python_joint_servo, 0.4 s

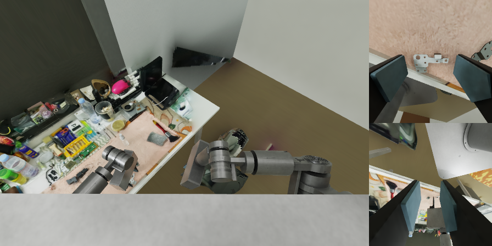R joints 136 -98 1 83 41 -74 18, 305 -10 185, 9 29 -95, -95 31 1, 25. L joints -90 -107 114 -74 13 81 -105, 328 249 25, 0 -4 -100, 98 -21 1, 66. Torso joints 12. Base. Camera 72 1 875, 56 0 -83, 0 -100 1
right.servo_j([2.382, -1.705, 0.026, 1.447, 0.721, -1.298, 0.314])
right.gripper.move(0.025)
left.servo_j([-1.576, -1.867, 1.985, -1.295, 0.235, 1.411, -1.828])
left.gripper.move(0.066)
torso.move(0.012)
base.move(0.000, 0.000, 0.000)

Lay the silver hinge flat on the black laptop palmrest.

right.gripper.move(0.026)
left.servo_j([-1.597, -1.807, 2.066, -1.278, 0.157, 1.407, -1.898])
left.gripper.move(0.065)
